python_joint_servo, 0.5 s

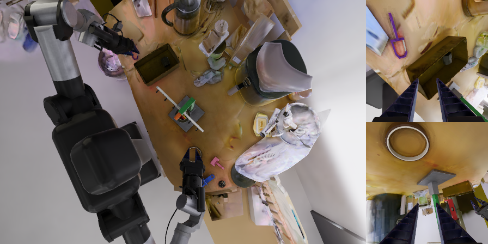R joints 2 -72 24 -126 -86 26 58, 299 -143 132, 36 65 -67, -80 58 13, 35. L joints 34 129 -31 -115 64 -25 -29, 257 430 127, 44 -21 -87, 81 -31 49, 38. Camera 281 -58 1347, 3 5 -100, 90 -44 1
right.servo_j([0.043, -1.263, 0.421, -2.203, -1.497, 0.462, 1.017])
right.gripper.move(0.035)
left.servo_j([0.590, 2.250, -0.548, -2.006, 1.123, -0.441, -0.502])
left.gripper.move(0.038)

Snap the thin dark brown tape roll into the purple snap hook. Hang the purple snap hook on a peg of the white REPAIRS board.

right.servo_j([-0.076, -1.246, 0.482, -2.144, -1.229, 0.638, 1.251])
right.gripper.move(0.034)
left.servo_j([0.914, 2.446, -0.189, -1.909, 1.099, -0.101, -0.729])
left.gripper.move(0.039)
